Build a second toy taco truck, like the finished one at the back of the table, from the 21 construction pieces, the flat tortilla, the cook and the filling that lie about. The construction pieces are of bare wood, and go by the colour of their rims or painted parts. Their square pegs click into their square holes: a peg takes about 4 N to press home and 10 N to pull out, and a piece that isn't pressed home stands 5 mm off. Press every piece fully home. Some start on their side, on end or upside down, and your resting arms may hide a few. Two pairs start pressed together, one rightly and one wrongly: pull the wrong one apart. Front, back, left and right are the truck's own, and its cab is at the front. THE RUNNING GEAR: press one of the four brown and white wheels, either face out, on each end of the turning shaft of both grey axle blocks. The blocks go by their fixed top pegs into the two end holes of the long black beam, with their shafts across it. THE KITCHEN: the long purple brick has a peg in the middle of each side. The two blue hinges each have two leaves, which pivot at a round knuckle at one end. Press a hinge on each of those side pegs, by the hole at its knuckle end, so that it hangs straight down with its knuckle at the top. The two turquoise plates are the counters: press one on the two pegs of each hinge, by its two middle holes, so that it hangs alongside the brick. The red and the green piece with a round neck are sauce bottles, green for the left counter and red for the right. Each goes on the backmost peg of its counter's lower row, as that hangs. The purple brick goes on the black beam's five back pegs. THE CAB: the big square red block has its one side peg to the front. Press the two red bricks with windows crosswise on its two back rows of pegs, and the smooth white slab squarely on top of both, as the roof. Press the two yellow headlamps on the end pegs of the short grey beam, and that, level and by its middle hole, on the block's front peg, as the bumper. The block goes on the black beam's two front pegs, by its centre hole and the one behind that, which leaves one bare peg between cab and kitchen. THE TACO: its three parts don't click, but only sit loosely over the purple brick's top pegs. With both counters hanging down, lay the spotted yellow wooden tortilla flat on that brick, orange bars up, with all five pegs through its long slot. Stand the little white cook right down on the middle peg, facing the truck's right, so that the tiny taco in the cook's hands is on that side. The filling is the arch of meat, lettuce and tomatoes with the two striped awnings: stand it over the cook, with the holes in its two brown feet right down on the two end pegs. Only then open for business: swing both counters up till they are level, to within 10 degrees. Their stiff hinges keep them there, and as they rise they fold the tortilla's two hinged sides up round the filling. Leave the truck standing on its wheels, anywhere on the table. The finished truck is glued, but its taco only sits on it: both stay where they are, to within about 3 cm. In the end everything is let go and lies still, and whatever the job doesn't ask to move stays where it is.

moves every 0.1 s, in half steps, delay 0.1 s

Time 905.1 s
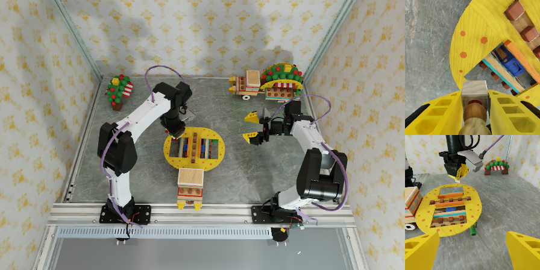C561 R544689365405526520521503598074 L473704365498600495567498425025

L518464455504558498490
L516466456504556498490
L517464458504556498490
L515464459504556498490
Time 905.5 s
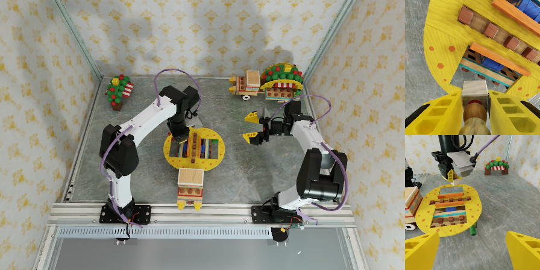C561 R544689365405526520521503598074 L478704361497600495543497410025

L514464461506554498490
L512462467506550498490
L505462472507542497490
L503462477507534497490
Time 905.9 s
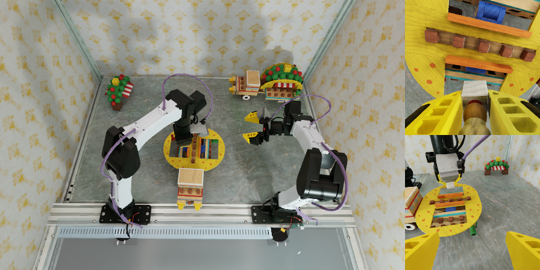C561 R544689365405526520521503598074 L483703356496600495518495402025

L503462481507528495490
L504464483507526495490
L506462482507524495490
L506462484507522495490
